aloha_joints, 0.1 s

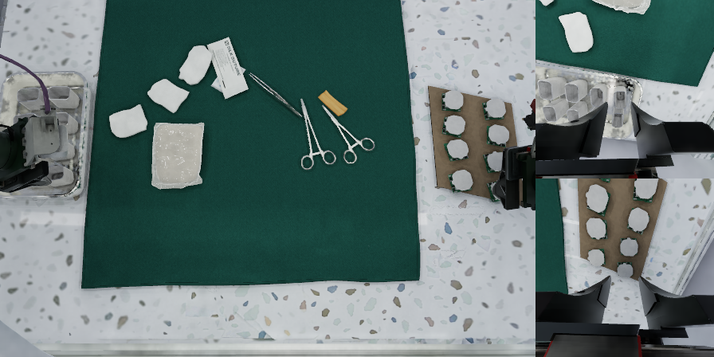R joints -21 96 59 -28 -15 -28, 341 -402 60, 48 10 -87, 18 -98 -1, 55. L joints 22 121 98 -75 29 103, 371 403 77, 9 -48 -87, -98 -20 1, 43. Camera 160 8 843, 24 2 -97, 0 -100 -2
[0.387, 2.109, 1.702, -1.306, 0.500, 1.801, 0.50, -0.363, 1.675, 1.022, -0.483, -0.266, -0.490, 0.64]

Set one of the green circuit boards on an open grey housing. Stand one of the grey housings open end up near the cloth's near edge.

[0.390, 2.111, 1.698, -1.303, 0.507, 1.803, 0.49, -0.363, 1.675, 1.022, -0.483, -0.266, -0.490, 0.63]
